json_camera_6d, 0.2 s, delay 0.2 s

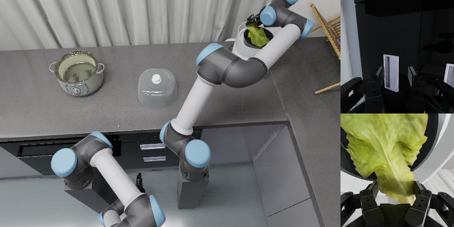R 463 -500 1389, -29 11 95, -95 13 -30, 61. L -196 420 1615, -6 -49 87, -4 -87 -50, 42. Camera 1917, 0 -51 -86
{"right": {"position": [0.463, -0.500, 1.389], "rotation": [0.152, 0.986, -0.064, -0.946, 0.127, -0.298], "gripper": 0.061}, "left": {"position": [-0.196, 0.420, 1.615], "rotation": [-0.998, 0.062, -0.028, -0.040, -0.867, -0.497], "gripper": 0.042}}

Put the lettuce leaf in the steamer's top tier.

{"right": {"position": [0.462, -0.498, 1.394], "rotation": [0.151, 0.987, -0.062, -0.946, 0.126, -0.297], "gripper": 0.021}, "left": {"position": [-0.196, 0.420, 1.615], "rotation": [-0.998, 0.062, -0.029, -0.039, -0.867, -0.496], "gripper": 0.042}}
